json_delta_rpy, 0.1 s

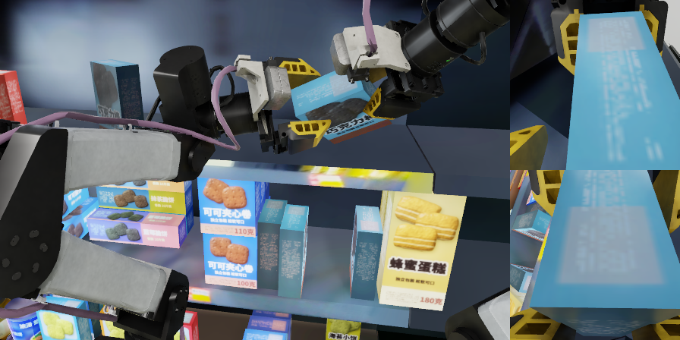R 176 -53 367, 53 54 -65, 63 27 73, 34. L 183 14 354, 21 -96 16, -59 -26 -76, 67. Camera -401 4 487, 91 15 -38, 16 -99 0

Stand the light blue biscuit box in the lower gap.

{"right": {"position": {"x": 0.5, "y": 0.0, "z": -0.4}, "grip": 0.26}, "left": {"position": {"x": -8.0, "y": 6.9, "z": 1.6}, "rotation": {"roll": 0.2, "pitch": -0.7, "yaw": -1.4}, "grip": 0.72}}
